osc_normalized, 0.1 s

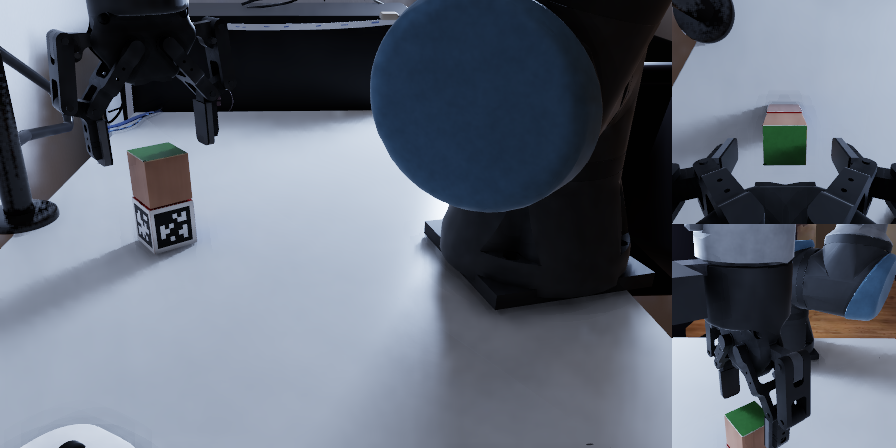R 297 -112 92, -1 0 -100, -92 -39 1, 82. Camera 280 412 248, -23 -88 -42, -97 26 0

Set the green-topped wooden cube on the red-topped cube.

[-0.002, 0.000, 0.058, 0.000, 0.000, 0.000, -1.00]
